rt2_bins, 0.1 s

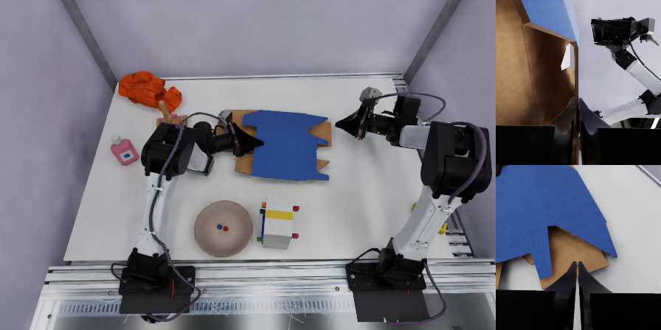R 455 -242 91, 48 85 -21, 88 -48 5, 0. L 418 19 49, 29 -96 -1, 1 -1 100, 3. Camera -137 47 855, 50 1 -86, -1 -100 -2

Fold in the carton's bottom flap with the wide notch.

0 128 128 128 128 128 128 255 127 128 128 128 129 127 255
